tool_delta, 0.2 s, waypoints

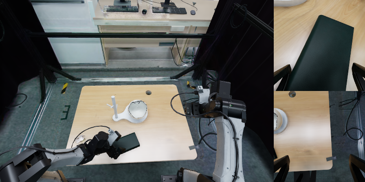R 305 569 338, 1 88 48, 100 -2 2, 98. L -87 852 263, 64 67 37, 65 -23 -72, 98. Camera 885, 2 78 62, 100 -3 0

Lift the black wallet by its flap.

R500500500 L486508499494493516500
